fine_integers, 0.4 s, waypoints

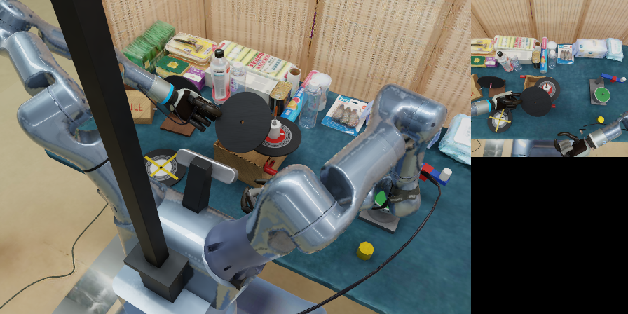R 190 -54 233, 58 77 -27, -80 46 -40, 18, tips -16 98 112, -35 114 138, -40 79 99, -55 78 85, -68 79 71. L 346 108 245, -6 -98 17, 64 -17 -74, 5, tips -8 100 108, 11 107 141, 17 79 86, 33 80 75, 51 81 70. Camera -310 -278 963, 58 31 -76, 47 -88 0
19008,-5374,23253,-11627,14464,3522,1821,-1611,9833,11200,-3503,11414,13845,-3976,7854,9856,-5456,7771,8462,-6823,7915,7058,34595,10797,24460,6671,16239,-19835,508,-774,10044,10773,1100,10719,14136,1670,7932,8645,3284,8025,7513,5120,8082,7041

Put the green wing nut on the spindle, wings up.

19013,-5376,23245,-11639,14457,3509,2486,-1583,9862,11124,-3493,11339,13818,-3972,7853,9848,-5455,7770,8460,-6823,7915,7058,37550,7837,26684,1025,19022,-20457,0,-774,10044,10775,1105,10765,14160,1670,7932,8645,3284,8025,7511,5120,8082,7040
